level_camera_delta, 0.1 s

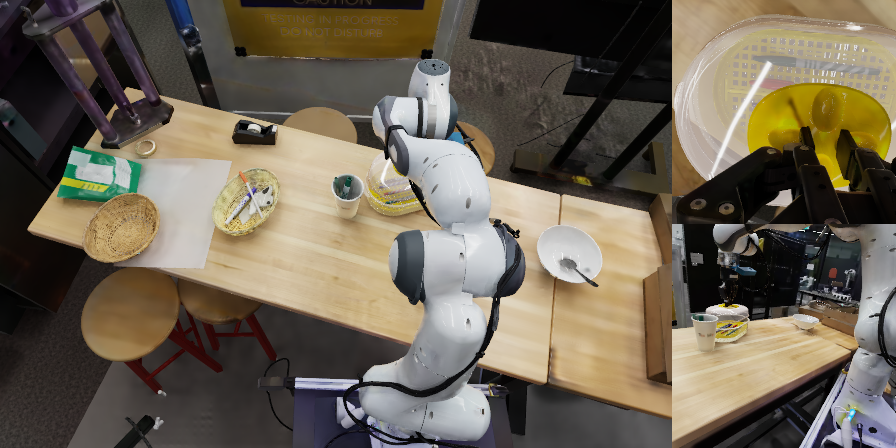R 215 1053 761, 0 100 -1, -96 0 -30, 23. Camera 1202, 0 88 47, 100 0 0

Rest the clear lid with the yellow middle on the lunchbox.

R501502500500502500477
